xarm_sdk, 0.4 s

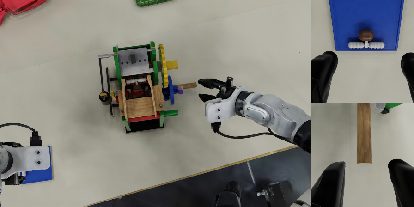R 344 -146 65, 62 56 -54, 70 -9 71, 34. L 281 310 85, 3 1 -100, -99 17 -3, 49. Camera 149 32 835, 24 -7 -97, -27 -96 0
right.set_servo_cartesian([344.2, -145.9, 64.6, 127.6, -26.7, 113.1])
right.set_gripper_position(357)
left.set_servo_cartesian([280.7, 309.6, 85.4, -178.4, 0.8, -99.5])
left.set_gripper_position(511)

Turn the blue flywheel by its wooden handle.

right.set_servo_cartesian([343.9, -145.7, 64.5, 127.6, -26.8, 113.1])
right.set_gripper_position(354)
left.set_servo_cartesian([278.6, 313.6, 83.1, -178.6, 0.2, -96.6])
left.set_gripper_position(517)
